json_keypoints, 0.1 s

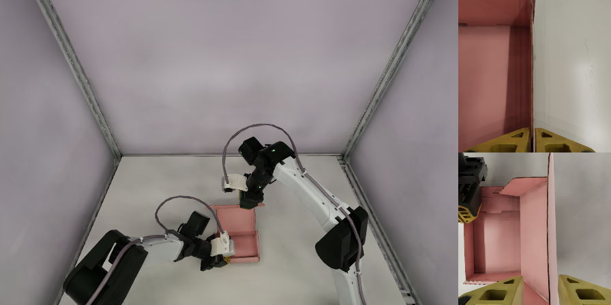R 351 -12 200, -1 36 -93, 100 0 -1, 20. L 224 39 35, -5 -74 -67, -100 0 7, 1. Camera -73 42 861, 70 -2 -71, -1 -100 1
{"right": {"points": [351.5, -56.0, 312.0, 330.7, -12.3, 200.4, 370.7, -12.5, 200.1]}, "left": {"points": [229.0, 128.0, 115.7, 212.8, 39.2, 35.8, 234.2, 39.3, 34.3]}}

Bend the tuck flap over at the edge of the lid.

{"right": {"points": [334.4, -65.4, 310.7, 313.8, -21.9, 199.0, 353.2, -22.2, 198.6]}, "left": {"points": [228.8, 128.2, 115.3, 205.8, 39.9, 35.3, 242.2, 40.2, 32.8]}}
